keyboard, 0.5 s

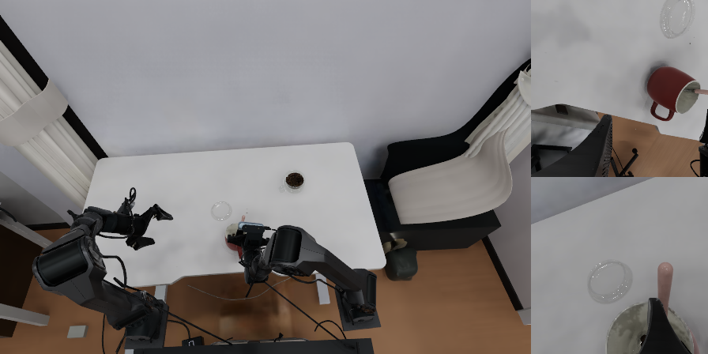R -90 1001 434, -21 48 85, 94 33 4, 37. L -363 917 395, 51 82 26, 62 -56 55, 99. Camera 1139, -2 84 54, 100 2 0

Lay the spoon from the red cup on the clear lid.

R> a8 f18 w28 x1
